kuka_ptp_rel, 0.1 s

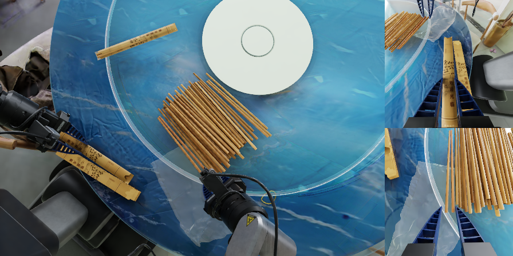R joints -17 -61 19 -83 89 -69 10, 339 -303 51, 9 50 -86, 98 -18 -1, 33. L joints 17 27 -11 -122 -113 -73 -15, 186 60 67, 7 -76 -64, -100 -10 1, 28. Camera 337 -236 914, 11 9 -99, 62 -79 0

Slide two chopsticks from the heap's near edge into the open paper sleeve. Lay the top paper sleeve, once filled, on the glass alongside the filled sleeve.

R: PTP_REL {A1 0.01, A2 0.01, A3 0.03, A4 -0.08, A5 0.03, A6 -0.04, A7 -0.11}
R: GRIP(17.4)
L: PTP_REL {A1 -3.80, A2 2.61, A3 -0.12, A4 3.20, A5 2.87, A6 0.32, A7 0.06}
L: GRIP(20.7)
